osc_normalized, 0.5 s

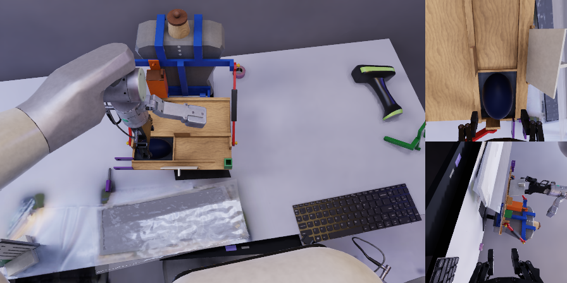R 124 -213 89, 77 63 -9, -5 20 98, 27. L 447 123 161, 2 -1 -100, -98 21 -2, 66. Camera 124 29 848, 38 -9 -92, -22 -98 0

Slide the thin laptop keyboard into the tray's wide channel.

[-0.177, -0.217, -0.188, 0.128, 0.032, -0.272, 0.24, 0.000, 0.000, 0.000, 0.000, 0.000, 0.000, -0.89]
